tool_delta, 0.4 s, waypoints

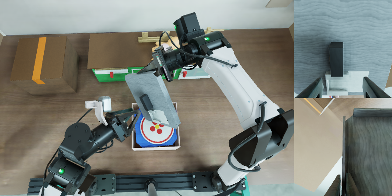R -15 500 274, -89 42 -15, 41 61 -68, 3. L -43 536 151, 74 22 64, 54 -77 -35, 43. Camera 791, 0 94 35, 100 0 0

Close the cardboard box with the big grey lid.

R495499498501498499497 L500500500500500500501
